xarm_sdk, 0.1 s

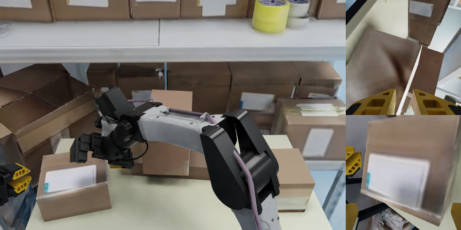R 336 187 155, 20 61 -76, 36 -77 -53, 93. L 340 385 96, 74 -60 -30, 38 -1 93, 16. Camera -248 -24 740, 80 2 -60, 2 -100 0
right.set_servo_cartesian([336.1, 187.2, 155.0, -145.4, -22.1, 10.1])
right.set_gripper_position(843)
left.set_servo_cartesian([340.0, 385.0, 96.3, 108.2, 12.9, 54.9])
left.set_gripper_position(140)

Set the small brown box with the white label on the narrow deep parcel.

right.set_servo_cartesian([336.4, 187.2, 155.1, -145.4, -22.2, 10.1])
right.set_gripper_position(848)
left.set_servo_cartesian([340.1, 385.1, 96.4, 108.2, 12.8, 54.9])
left.set_gripper_position(147)
